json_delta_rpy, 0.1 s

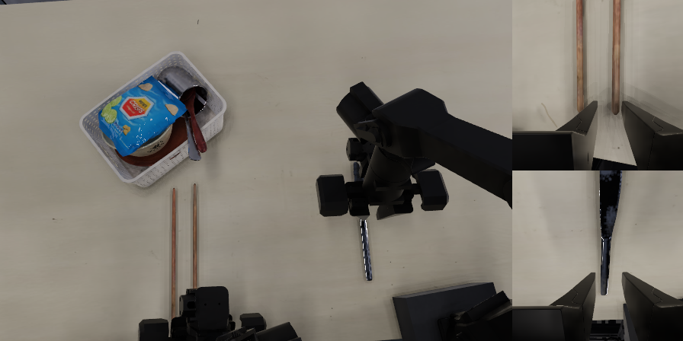R 205 -210 65, -32 3 -95, -11 -99 1, 22. L 87 103 23, 32 29 -90, -12 -93 -34, 20. Camera 122 -5 769, 26 -4 -96, -17 -99 0

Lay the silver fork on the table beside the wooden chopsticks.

{"right": {"grip": 0.27}, "left": {"position": {"x": 0.0, "y": -0.5, "z": 0.0}, "rotation": {"roll": -0.1, "pitch": 0.0, "yaw": 0.0}, "grip": 0.22}}
